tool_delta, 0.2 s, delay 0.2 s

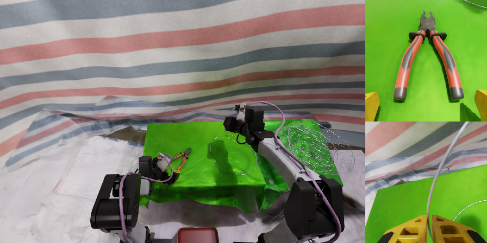R 210 572 536, -34 48 81, 89 44 11, 3. L -74 773 402, 57 52 64, 76 -2 -65, 94. Camera 790, -1 73 68, 100 1 0

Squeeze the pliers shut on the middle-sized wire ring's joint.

R478556479479485481497 L502503492499503504460
